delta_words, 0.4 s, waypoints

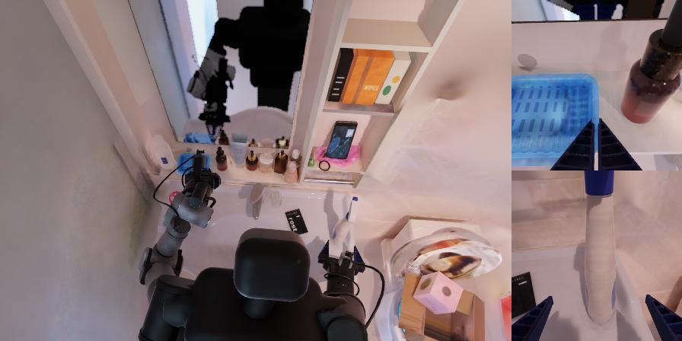R 333 1128 381, 22 21 95, 98 0 -22, 97. L -171 985 623, 6 49 87, 100 0 -7, 6. Camera 1238, 1 85 53, 100 -1 0

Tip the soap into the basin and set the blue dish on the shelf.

R right 5 down 3 away 18 close 9 L down 1 open 16
